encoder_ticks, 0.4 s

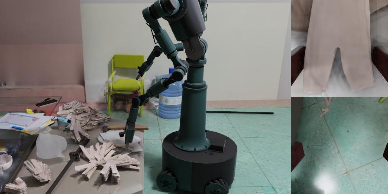R joints 119 -89 73 75 -9 -51 -157, 576 -406 195, 52 -1 -85, -2 -100 0, 86. L joints -84 -100 95 -79 24 42 -36, 353 408 31, 19 7 -98, 36 -93 0, 65. Base. Head 32 64. Camera -309 1950 942, 31 -89 -34, -94 -33 0
3401,1034,2879,2897,1942,1472,257,86,1094,909,3134,1146,2318,2521,1634,65,0,0,2048,2406,2777

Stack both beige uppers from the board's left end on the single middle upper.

3401,1034,2879,2897,1942,1472,257,86,1133,893,3158,1018,2320,2610,1660,59,0,0,2048,2405,2777
